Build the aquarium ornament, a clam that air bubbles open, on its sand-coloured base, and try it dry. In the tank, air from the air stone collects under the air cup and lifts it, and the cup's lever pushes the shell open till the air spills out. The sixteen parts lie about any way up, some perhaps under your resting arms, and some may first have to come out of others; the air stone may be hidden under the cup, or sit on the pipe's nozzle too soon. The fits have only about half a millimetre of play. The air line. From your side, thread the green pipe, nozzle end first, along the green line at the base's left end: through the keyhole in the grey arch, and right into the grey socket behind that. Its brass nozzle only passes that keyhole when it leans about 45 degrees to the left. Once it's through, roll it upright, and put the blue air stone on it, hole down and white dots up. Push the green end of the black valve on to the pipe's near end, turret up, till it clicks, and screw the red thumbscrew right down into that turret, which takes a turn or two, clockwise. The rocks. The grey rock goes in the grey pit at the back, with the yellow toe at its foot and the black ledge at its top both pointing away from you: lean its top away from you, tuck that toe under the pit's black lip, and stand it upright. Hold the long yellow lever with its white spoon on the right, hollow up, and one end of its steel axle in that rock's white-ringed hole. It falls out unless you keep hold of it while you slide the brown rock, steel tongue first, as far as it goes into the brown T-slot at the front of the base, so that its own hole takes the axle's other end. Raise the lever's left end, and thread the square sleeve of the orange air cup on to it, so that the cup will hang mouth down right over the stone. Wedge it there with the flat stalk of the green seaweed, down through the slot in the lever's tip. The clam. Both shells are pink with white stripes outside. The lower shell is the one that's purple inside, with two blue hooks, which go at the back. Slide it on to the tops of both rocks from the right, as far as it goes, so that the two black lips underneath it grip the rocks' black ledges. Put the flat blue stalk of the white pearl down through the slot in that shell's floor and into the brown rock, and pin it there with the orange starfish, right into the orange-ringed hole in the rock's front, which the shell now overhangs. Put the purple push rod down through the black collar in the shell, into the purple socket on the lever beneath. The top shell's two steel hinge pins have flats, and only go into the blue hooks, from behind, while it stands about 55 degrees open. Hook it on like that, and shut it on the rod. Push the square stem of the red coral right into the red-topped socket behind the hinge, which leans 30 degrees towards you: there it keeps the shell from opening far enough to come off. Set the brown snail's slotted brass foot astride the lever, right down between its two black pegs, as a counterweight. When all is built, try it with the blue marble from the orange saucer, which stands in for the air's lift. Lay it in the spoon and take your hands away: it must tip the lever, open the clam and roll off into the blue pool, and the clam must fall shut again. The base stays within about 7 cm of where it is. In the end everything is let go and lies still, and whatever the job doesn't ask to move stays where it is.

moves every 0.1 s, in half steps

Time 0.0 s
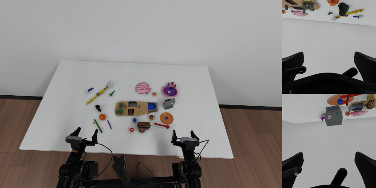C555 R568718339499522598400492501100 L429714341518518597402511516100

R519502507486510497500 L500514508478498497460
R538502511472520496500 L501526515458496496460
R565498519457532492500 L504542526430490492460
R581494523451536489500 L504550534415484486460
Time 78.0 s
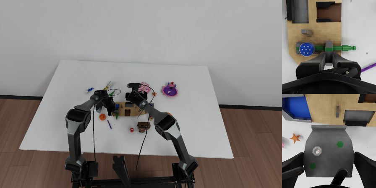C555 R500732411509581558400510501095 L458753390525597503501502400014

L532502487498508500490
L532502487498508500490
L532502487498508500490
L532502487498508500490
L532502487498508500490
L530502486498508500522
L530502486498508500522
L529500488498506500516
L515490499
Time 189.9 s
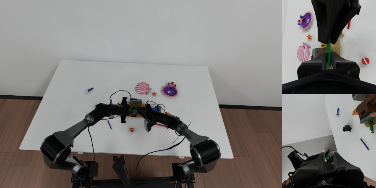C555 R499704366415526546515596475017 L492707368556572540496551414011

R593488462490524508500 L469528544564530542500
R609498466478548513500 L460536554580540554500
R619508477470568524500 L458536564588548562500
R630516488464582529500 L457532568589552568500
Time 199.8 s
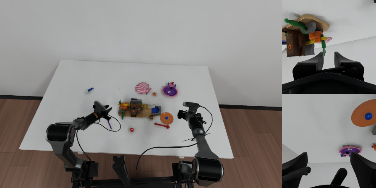C555 R581724373515579559402503521083 L451732386548547574420487559021

R474536654483498502500 L396472410485444529500
R474538654490502500500 L391472404485442519500
R474538652494504499500 L390472402485442511500
R474538652499506498500 L391474388484440496500
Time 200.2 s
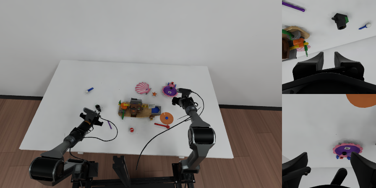C555 R577731400515583554402504521083 L433725371516554583407479531021

R476538653502506499500 L396476375483438484500
R476540653507508497500 L410480376484438472500
R476540653511510498500 L422484385486440464500
R476540646515510497500 L451494427490458473500
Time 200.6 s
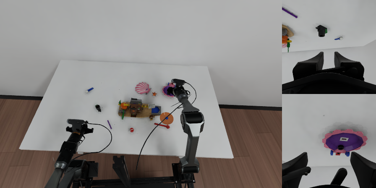C555 R574738424517581556403503525083 L419719354498556583400492503021

R477538642517510498500 L478504462493480486500
R479536623519510498500 L495506488495494495500
R483532607518508500500 L499504496
R495534575513506499500 L500504498
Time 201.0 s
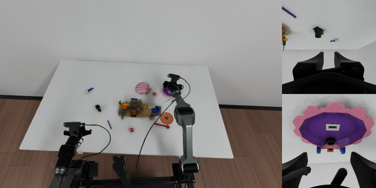C555 R571748448521575563405500531083 L416719349494557582400497495021

R506536553506504499500 L500504498
R509522525
R508506510
R506492501
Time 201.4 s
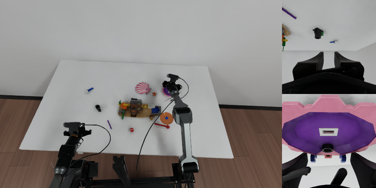C555 R571753452521574563405500532083 L416719349494558581400498494021

R504486501
R502486500
R502486500
R502486500
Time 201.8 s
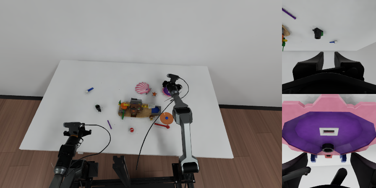C555 R571753452521574563405500532083 L416719349494558581400498494021

R502488500
R501488502
R501492502
R500496500
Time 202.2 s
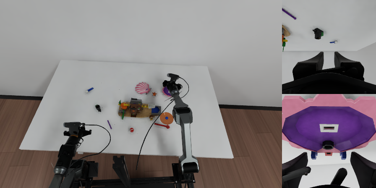C555 R571752452522574564405500532083 L416719349494558581400498494021

hold
hold
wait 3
R503510505
R504514509500502500500
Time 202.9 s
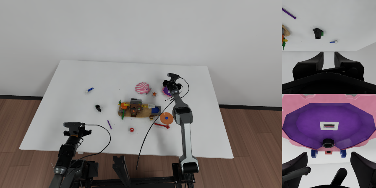C555 R572751453522573564405500532083 L416719349494558581400498494021

R505518514
R504518509
R506520508
R506520508
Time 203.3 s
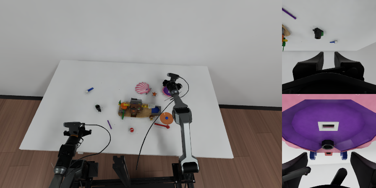C555 R572753454522573564406500533083 L416719349494558581400498494021

R505520512
R506520510
R503516507
R500514502
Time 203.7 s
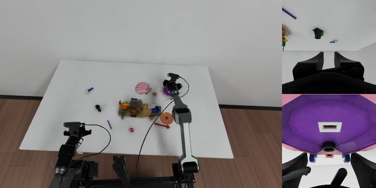C555 R573754456523573564406500533083 L416719349494558581400498494021

R498510501498502501460
R498510500500502502460
R498510500500500502460
R496510499500500502460
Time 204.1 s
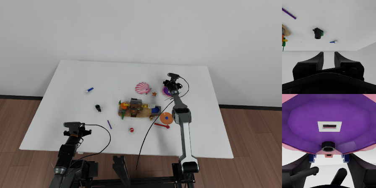C555 R573754456523573564406500534068 L416719349494558581400498494021

R498510500498500500460
R496510499498500501460
R498508500
R498508500
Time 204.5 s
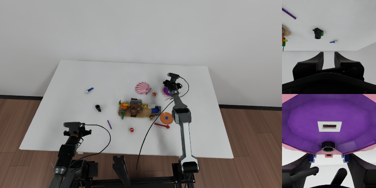C555 R573754456523573564406500534068 L416719349494558581400498494021

R499508498
R499508498
R499508498
R499508498
R499506498
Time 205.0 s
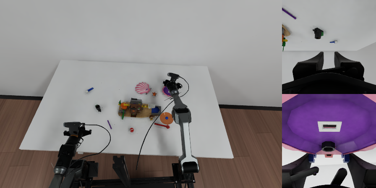C555 R573754456523573564406500534068 L416719349494558581400498494021

R500506498
R499506498
R499506498
R500506498
R500506498
R499506498
R500506498
R500504498
R500504498
R499504498
R500504498
R500504498
R487474493
R477444486498498500490
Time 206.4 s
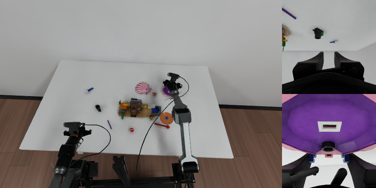C555 R573754456523574564406500534068 L416719349494558581400498494021

R438428459494494501490
R404410438494492499490
R375396429500488500490
R365382429508488500490
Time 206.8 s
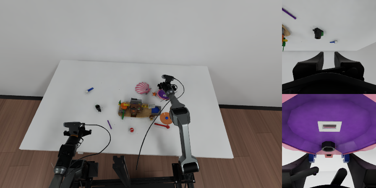C555 R557750443520581555405503531068 L416719349494558581400498494021

R367380428512486501490
R374384425513486499490
R377394422513484499490
R375400419515484499490
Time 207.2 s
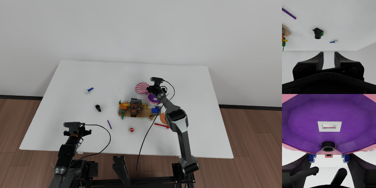C555 R535740427516581556403504523068 L416719349494558581400498494021

R377406420516482502490
R379410422516482504490
R391418431516484504490
R391428437515482506490
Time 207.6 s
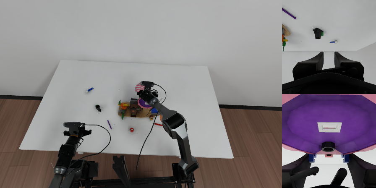C555 R517733413511580558401504514068 L416719349494558581400498494021

R415452457515486506490
R442470476513490505490
R476468498514496503490
R488468507514496503490
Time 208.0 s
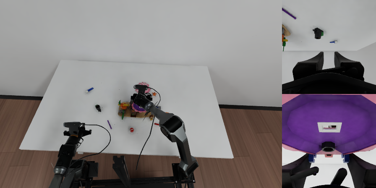C555 R509733408509579560401503511068 L416719349494558581400498494021

R490466508512494503490
R489466510509494504490
R489468510509494504490
R490468508510494502490
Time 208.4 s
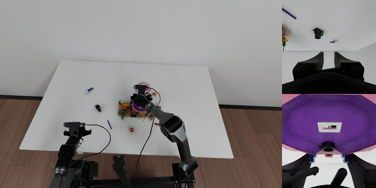C555 R508733408508579561401503510068 L416719349494558581400498494021

R490468508509496504490
R492470508507496504490
R498474510507498504490
R500484508
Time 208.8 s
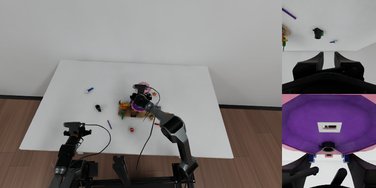C555 R507730408506577563400501508068 L416719349494558581400498494021

R503490507
R503496503
R503498503
hold
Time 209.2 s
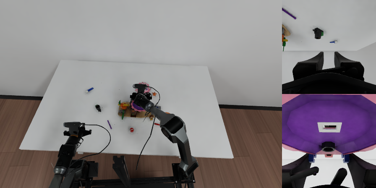C555 R507729409506577564400501508068 L416719349494558581400498494021

hold
hold
hold
hold
R496508501504500499509
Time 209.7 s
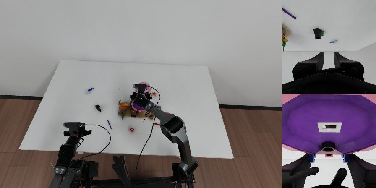C555 R507729409506576564400501508068 L416719349494558581400498494021

R493516503508498500500
R494528501
R493536496
R489530485
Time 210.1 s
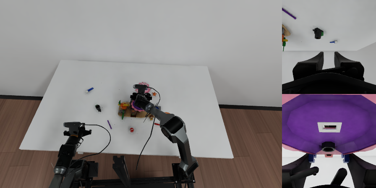C555 R507730410505573568400499508068 L416719349494558581400498494021

R487526476
R482522479
R478516487
R483512492
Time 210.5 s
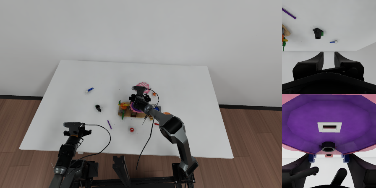C555 R505732408504573568400499507068 L416719349494558581400498494020

R485512494
R485514494495502497500
R485514494
R483512494
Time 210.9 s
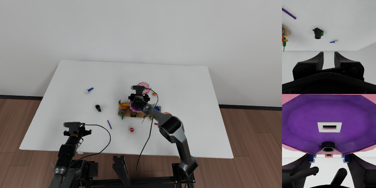C555 R504731409506573568400501508068 L416719349494558581400498494020

R477512493496504499500
R475510492
R476510490
R478512491
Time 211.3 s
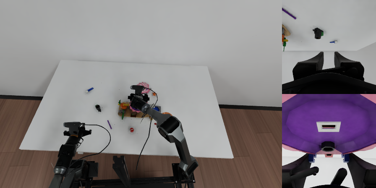C555 R504732409509573567401504510068 L416719349494558581400498494020

R476512490499500506500
R476512490499500506500
R476510490499500506500
R476510490499498506500
R478508491499498506500
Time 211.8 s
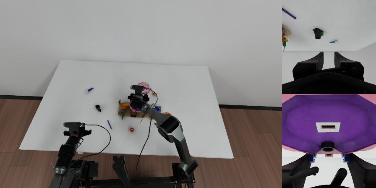C555 R504732409510574567401504511068 L416719349494558581400498494020

R478508491499498506500
R489504493499496506500
R497502495499496506500
R499502494499496506500
R505500495499496504500
R512500495
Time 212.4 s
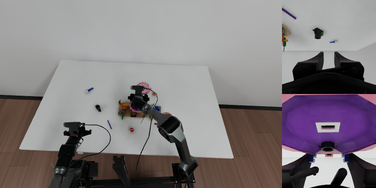C555 R504732409508574567400502509068 L416719349494558581400498494020

R517498496
R523498497
R529496499
R531496499
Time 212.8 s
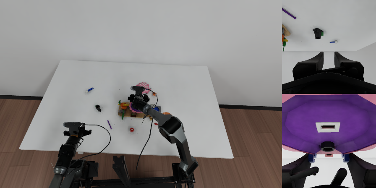C555 R503732408504574567400499507068 L416719349494558581400498494020

R533496501
R532496503
R530496505
R528496504
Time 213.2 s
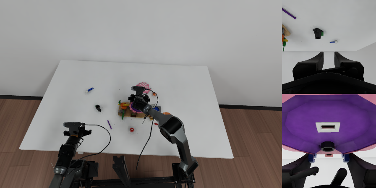C555 R504732408504574567400499507068 L416719349494558581400498494020

R528496504
R524498504
R516502500
R511502498
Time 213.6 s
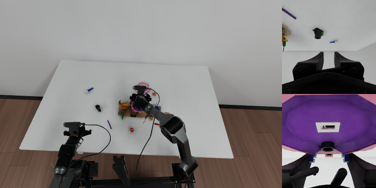C555 R506731408505574567400499508068 L416719349494558581400498494020

R505502497
R504502499
hold
R503490505500498500490
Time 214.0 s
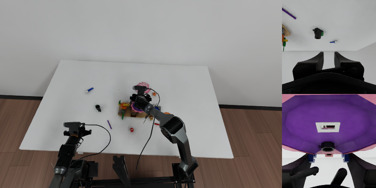C555 R507731408505574567400500508068 L416719349494558581400498494020

R504478511
R502480511
R498482508
R497490505
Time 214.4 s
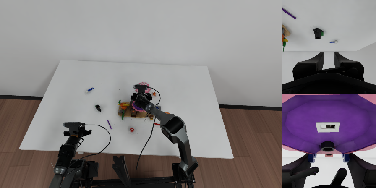C555 R508730409506575566400501507068 L416719349494558581400498494020

R495492505
R495492505
R495492505
R497496503
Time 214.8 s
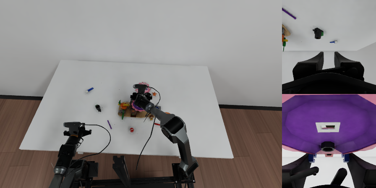C555 R507729409505574567400500507068 L416719349494558581400498494020

hold
hold
hold
R494510499500502500509
R489520495502504500500
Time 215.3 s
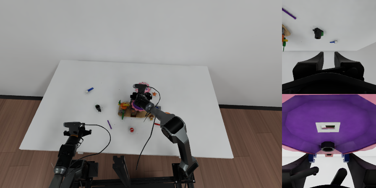C555 R507729410505574567400500508068 L416719349494558581400498494020

R489530495
R491538496
R493532488
R490522481
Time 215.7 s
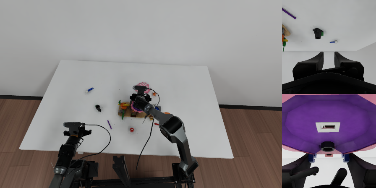C555 R507732409507574567401500510068 L416719349494558581400498494020

R479514483
R474510488
R473510492
R474510496
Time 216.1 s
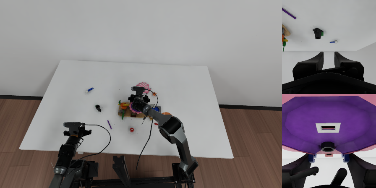C555 R503732408505573568400499509068 L416719349494558581400498494020

R482508498
R482508498
R480508497498502500500
R480508497
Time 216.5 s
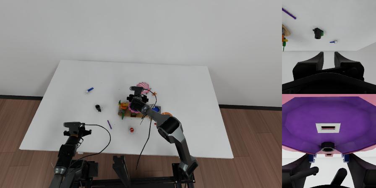C555 R501732408506573568400499510068 L416719349494558581400498494020

R484508496
R493508496
R495508497
R495508497
R495508497
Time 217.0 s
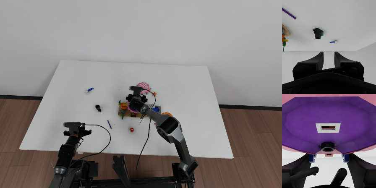C555 R500732408506573568401499510068 L416719349494558581400498494020

R495508497
R497508497
R499506498
R499506498
R500506498
R500506498
R500506498
R500506498
R502504499
R502504499
R502504499
R500504498
R500504498
R500504500
R502504500
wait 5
R492502500500498498500
R482500500500494498500
R483498502500494500500
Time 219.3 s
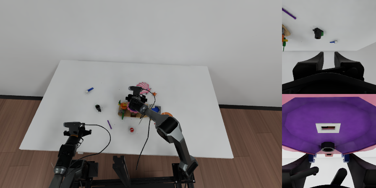C555 R500732408507573568400500510068 L416719349494558581400498494020

R481498502500498500500
R479498501500504502500
R482498500
R482500500
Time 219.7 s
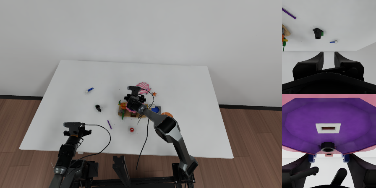C555 R498732409508573568401501511068 L416719349494558581400498494020

R479498501500498502500
R475498500
R475498500500494502500
R480498499
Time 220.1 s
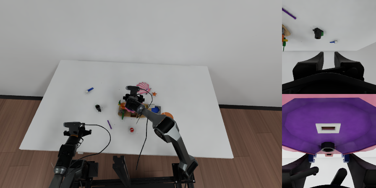C555 R496732409508573568401500511068 L416719349494558581400498494020

R485498501
R488498499
R488498499
R490498500
R490498500
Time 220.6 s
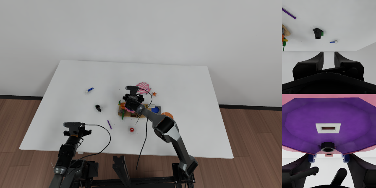C555 R495732409507573568401501510068 L416719349494558581400498494020

R490498500
R492498500
R494500501
R496500499
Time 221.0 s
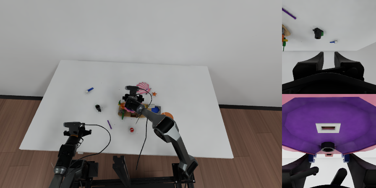C555 R494732409507573568400500510068 L416719349494558581400498494020

R496498499
R496500499
R496500499
hold
R496500499
hold
R496500499502500500514
R496498499502500500508
R500496502
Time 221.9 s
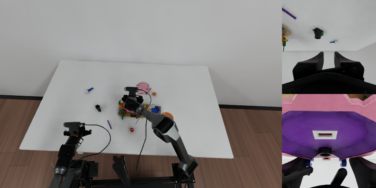C555 R493734408506574567400501508078 L416719349494558581400498494020

R507486506
R505486505
R505488505
R505488503
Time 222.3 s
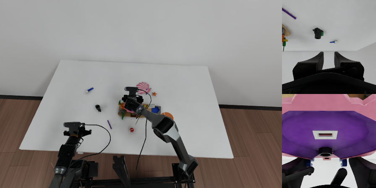C555 R493734408506574567400500508077 L416719349494558581400498494020

R505490503
R505490503
R505490503
R503492503
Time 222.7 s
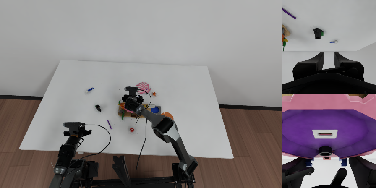C555 R493734408506574567400500509077 L416719349494558581400498494020

R503492503
R502494500
R502496500
hold
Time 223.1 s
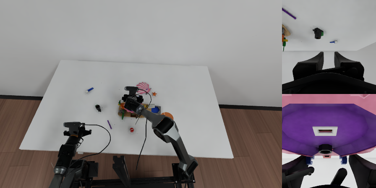C555 R493733408506573568400500509077 L416719349494558581400498494020

hold
hold
hold
R499476477 L494502517489486485520
R500454455 L487504536479474468520
